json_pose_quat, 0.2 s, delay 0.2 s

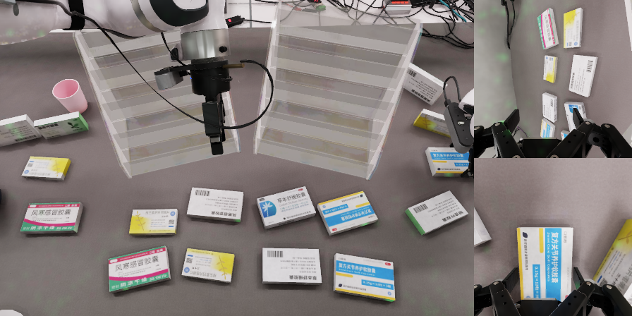R 427 -556 12, 0 0 -100, 100 -3 0, 88. L 349 58 221, -64 -8 -76, 76 0 -65, 89. Camera -23 2 799, 52 3 -86, 0 -100 -4
{"right": {"position": [0.427, -0.556, 0.012], "rotation": [0.001, 0.719, 0.695, -0.002], "gripper": 0.088}, "left": {"position": [0.349, 0.058, 0.221], "rotation": [0.215, -0.653, -0.674, 0.271], "gripper": 0.089}}

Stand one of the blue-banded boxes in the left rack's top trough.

{"right": {"position": [0.426, -0.556, 0.012], "gripper": 0.074}, "left": {"position": [0.349, 0.058, 0.222], "rotation": [0.214, -0.654, -0.673, 0.271], "gripper": 0.050}}
